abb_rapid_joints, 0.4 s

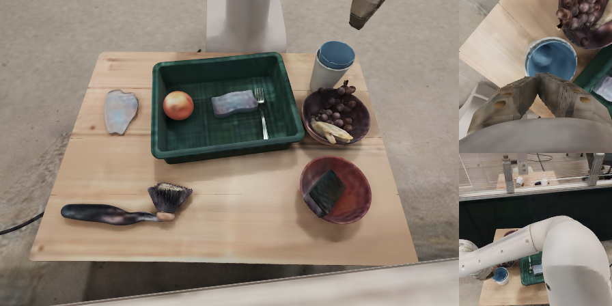R joints 16 35 67 95 -42 78 50, 448 199 180, 13 -12 -98, 67 -72 18, 39. Camera 947 -101 549, -44 1 -90, 3 100 0
MoveAbsJ [16.0,34.8,66.6,94.6,-41.7,78.1,50.2], vmax, fine, tool0;
g_MoveTo 39.3;

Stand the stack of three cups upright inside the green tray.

MoveAbsJ [17.1,36.0,66.8,95.5,-42.5,77.4,52.5], vmax, fine, tool0;
g_MoveTo 38.2;
